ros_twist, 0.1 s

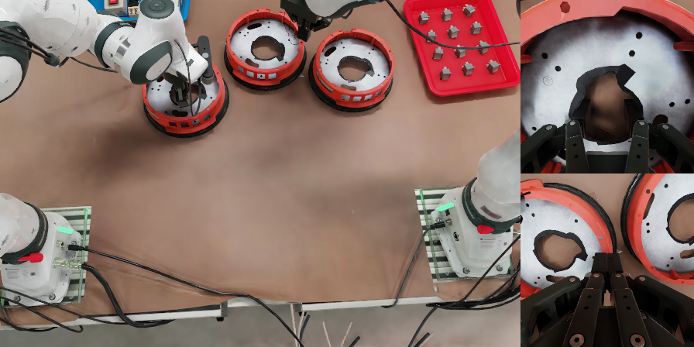R 474 -150 134, 2 1 -100, -55 -84 -1, 0. L 379 179 13, 1 0 -100, -100 -9 -1, 45. Camera -249 8 1085, 34 -2 -94, -7 -100 0

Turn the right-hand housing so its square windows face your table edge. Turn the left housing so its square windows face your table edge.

right_twist: {linear: {x: 0.051, y: 0.134, z: -0.001}, angular: {x: 0.00, y: 0.00, z: 0.00}}
right_gripper: {position: 0.000}
left_twist: {linear: {x: 0.000, y: 0.000, z: 0.000}, angular: {x: 0.00, y: 0.00, z: 0.00}}
left_gripper: {position: 0.045}
